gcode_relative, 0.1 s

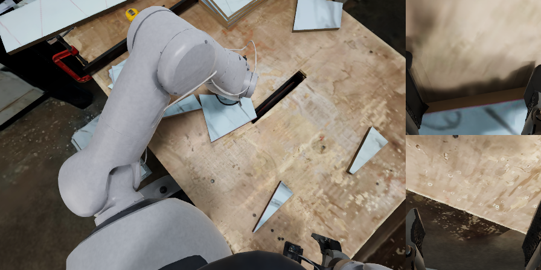R 317 -237 151, 6 -8 -100, 79 61 -1, 95. L 489 354 10, 27 25 -93, 65 -76 -1, 92. Camera 167 119 755, 14 19 -97, 82 -58 0

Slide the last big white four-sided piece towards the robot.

T2 G91 G1 X-7.6 Y-9.7 Z0.6 A-0.1 B0.4 C-0.5 S92.7
